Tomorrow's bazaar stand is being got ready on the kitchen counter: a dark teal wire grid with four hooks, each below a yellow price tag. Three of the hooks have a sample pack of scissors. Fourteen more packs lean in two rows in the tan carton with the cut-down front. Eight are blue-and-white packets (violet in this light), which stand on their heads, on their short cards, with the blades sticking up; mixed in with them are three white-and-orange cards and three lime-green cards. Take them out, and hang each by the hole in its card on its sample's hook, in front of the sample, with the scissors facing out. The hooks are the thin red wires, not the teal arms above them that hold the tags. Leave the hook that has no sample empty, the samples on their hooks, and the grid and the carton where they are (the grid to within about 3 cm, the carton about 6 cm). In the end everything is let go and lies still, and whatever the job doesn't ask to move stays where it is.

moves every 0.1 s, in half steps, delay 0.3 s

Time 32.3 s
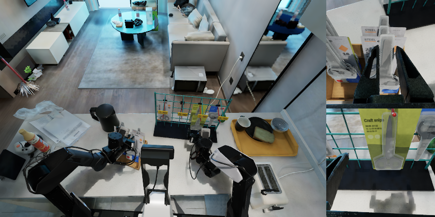C552 R553697370511524596598510486101 L460695359531553579594494467019

R483490491498504526500 L517506491492482470490
R483488493498506526500 L520508493492482470490
R482494493496506526500 L520508495494482470490
R482492493496506524500 L520508493494482470490
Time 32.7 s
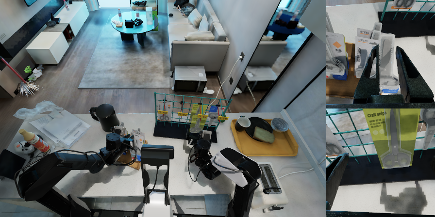C552 R551697367510528595595525483101 L462691357531548582594475478019

R483492493496504524500 L520508493492484470490
R483490493498504526500 L522506493492484470490
R483490493498506526500 L520506495494480470490
R482492493496504526500 L520506493494482470490
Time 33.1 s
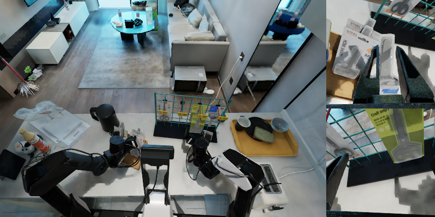C552 R548697366508533594588542477101 L465693356531546583588454493019

R482492493496504526500 L520508493494482470490
R482492493496504526500 L520506495494482468490
R482492493496504526500 L524506496494482468490
R481492491496504526500 L522504499494482468490
